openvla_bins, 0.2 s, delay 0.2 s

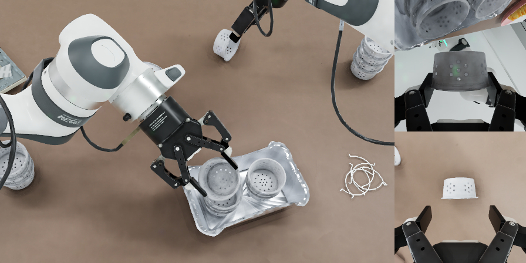R 102 -224 1023, -38 47 80, 56 -57 60, 88. L 37 81 784, 68 72 12, 73 -67 -14, 68. Camera 867, 7 -48 -88

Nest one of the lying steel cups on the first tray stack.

128 128 128 128 128 128 255 129 131 132 128 128 128 79
